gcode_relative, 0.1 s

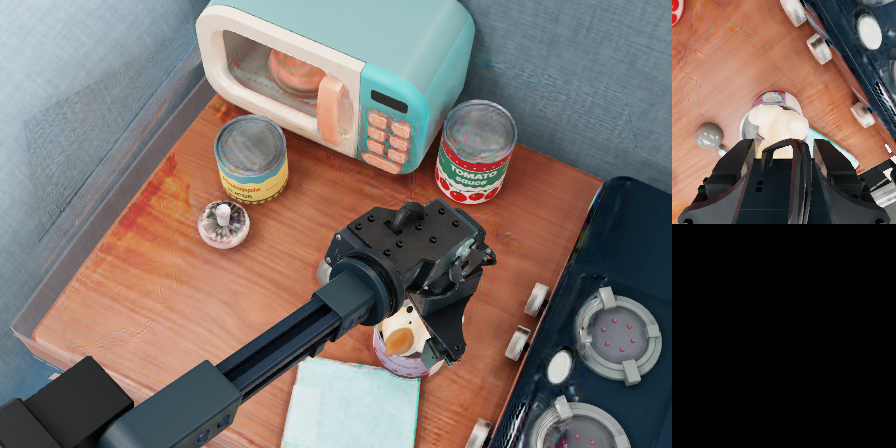R 326 -70 87, -2 0 -100, -52 -85 1, 49. Camera 65 -156 826, 37 23 -90, 53 -85 0

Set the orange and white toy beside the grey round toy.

G91 G1 X-0.2 Y0.3 Z-2.8 A0.0 B0.0 C0.0 S49.5
